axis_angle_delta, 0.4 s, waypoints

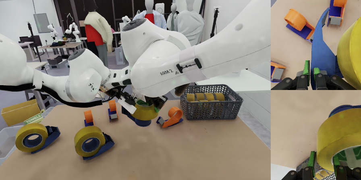R 418 -99 230, 31 -17 -93, 70 71 10, 28. L 535 20 184, 40 -40 -83, -81 -58 -11, 4. Camera -93 -56 569, 89 5 -45, 2 -100 -7

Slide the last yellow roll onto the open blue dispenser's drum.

right position: 0.2 0.3 -2.5; rotation: -0.57 -0.82 -0.06 0.3; gripper: 0.0
left position: 0.0 0.0 0.0; rotation: 0.37 0.93 0.06 0.1; gripper: 0.0
